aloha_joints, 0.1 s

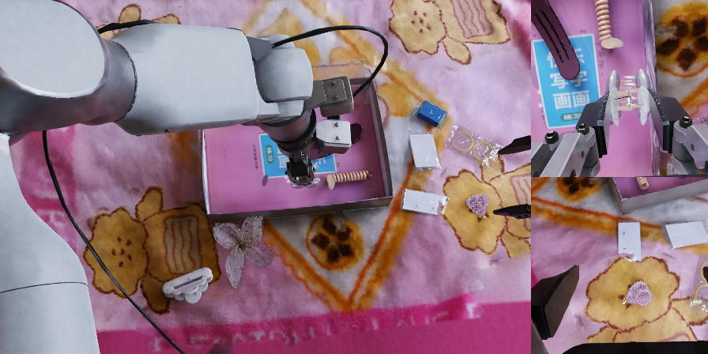R joints 5 26 -67 76 41 2 -53, 472 -250 132, 11 61 -79, 99 -17 0, 99. L joints -36 -75 109 -79 -75 28 26, 494 40 104, 1 -15 -99, -99 -10 0, 29. Camera 94 94 1064, 38 1 -93, 2 -100 0
[-0.628, -1.315, 1.899, -1.385, -1.310, 0.494, 0.446, 0.29, 0.081, 0.458, -1.162, 1.332, 0.721, 0.032, -0.921, 0.99]

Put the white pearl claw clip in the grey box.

[-0.532, -1.362, 1.900, -1.238, -1.322, 0.476, 0.455, 0.00, 0.081, 0.458, -1.162, 1.332, 0.721, 0.032, -0.921, 1.00]
